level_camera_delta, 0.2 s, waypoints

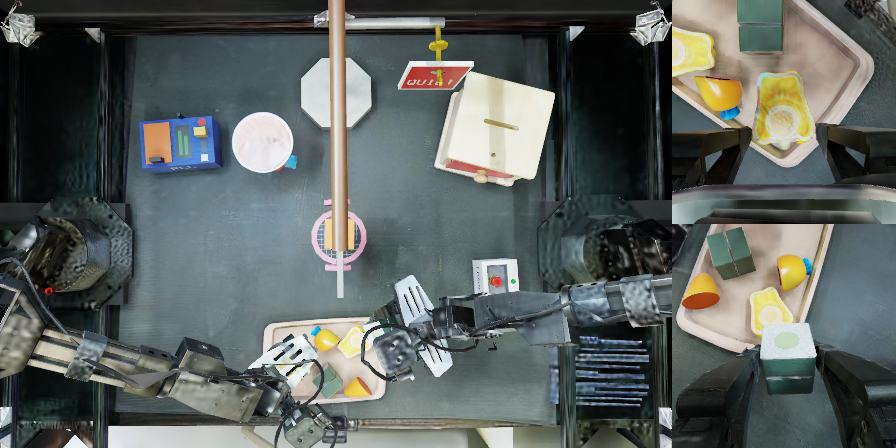R 75 768 -148, -59 77 -25, -40 -1 92, 37. L -88 788 -201, 13 99 -7, -76 6 -64, 48. Camera 861, 0 100 4, 100 0 0

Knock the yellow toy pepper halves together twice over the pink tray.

R500500500500500500463 L500481507488493480457
